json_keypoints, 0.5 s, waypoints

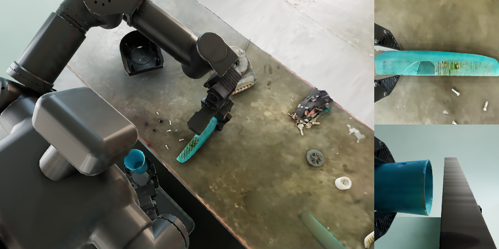R 120 75 -154, 44 90 -1, 90 -44 0, 67. L 386 -67 21, -4 0 -100, -12 99 1, 39. Camera 94 -235 845, 26 26 -93, 70 -71 0
{"right": {"points": [67.9, -32.5, -152.8, 81.3, 94.5, -153.5, 159.6, 56.4, -153.6]}, "left": {"points": [391.5, -67.1, 140.8, 382.6, -38.0, 21.0, 389.7, -96.2, 20.7]}}

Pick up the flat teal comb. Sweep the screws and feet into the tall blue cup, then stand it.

{"right": {"points": [68.0, -32.4, -152.9, 99.8, 85.5, -153.7, 140.9, 65.6, -153.8]}, "left": {"points": [390.4, -67.5, 133.6, 382.8, -58.5, 13.8, 385.2, -78.4, 13.8]}}
